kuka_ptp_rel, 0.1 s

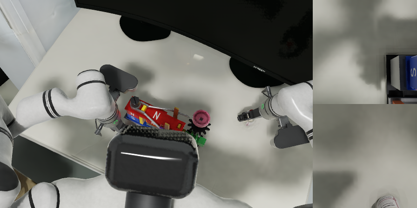R joints 26 96 -103 -83 -136 -78 4, 387 -257 45, 25 9 -96, -33 94 0, 53. L joints -41 -99 125 108 134 99 -228, 277 129 82, 13 -5 -99, -34 -94 0, 28. Camera -44 -20 981, 42 5 -91, 13 -99 0

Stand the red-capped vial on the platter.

R: PTP_REL {A1 0.02, A2 0.29, A3 -0.17, A4 0.57, A5 -0.23, A6 0.50, A7 -0.18}
R: GRIP(53.1)
